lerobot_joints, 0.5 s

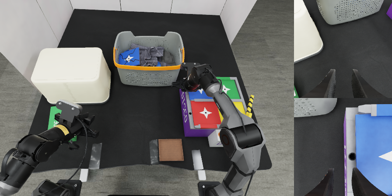R joints 14 112 -96 -7 61 17, 449 -210 162, 31 0 -95, 0 -100 0, 22. L joints -20 50 -41 -6 36 4, 248 196 268, 70 -31 -65, -40 -92 0, 20. Camera -4 -7 857, 50 -2 -87, 1 -100 2
{"right_j1.pos": 14.1, "right_j2.pos": 111.8, "right_j3.pos": -96.5, "right_j4.pos": -7.2, "right_j5.pos": 61.2, "right_j6.pos": 17.5, "right_grip.pos": 22, "left_j1.pos": -20.1, "left_j2.pos": 50.3, "left_j3.pos": -40.8, "left_j4.pos": -5.8, "left_j5.pos": 36.1, "left_j6.pos": 4.3, "left_grip.pos": 20}

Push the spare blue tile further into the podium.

{"right_j1.pos": 14.2, "right_j2.pos": 111.8, "right_j3.pos": -96.0, "right_j4.pos": -7.1, "right_j5.pos": 60.2, "right_j6.pos": 17.4, "right_grip.pos": 22, "left_j1.pos": -20.1, "left_j2.pos": 50.3, "left_j3.pos": -40.8, "left_j4.pos": -5.8, "left_j5.pos": 36.1, "left_j6.pos": 4.3, "left_grip.pos": 20}
